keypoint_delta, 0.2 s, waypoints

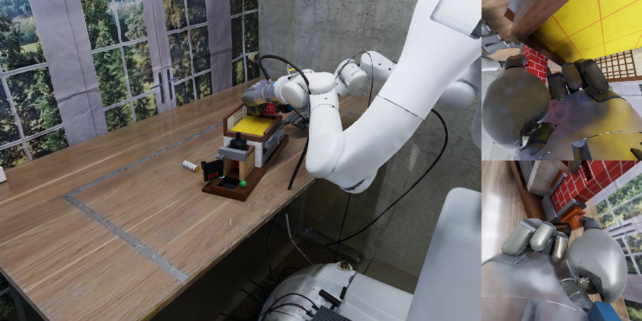R 115 473 1194, -93 -2 -37, 0 -100 4, 20, tips -67 -145 228, -65 -175 228, -38 -144 129, -10 -143 128, 2 -156 117. L 88 427 1127, 19 87 46, -92 0 39, 45, tips -68 136 224, -67 192 224, -30 148 125, -9 148 127, 6 160 114. Camera 550, 0 48 88, 100 0 0

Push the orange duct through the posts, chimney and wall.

R498500496500484500500516499t500500500i500500500m500500500 L500500500496500502505500498i500499500
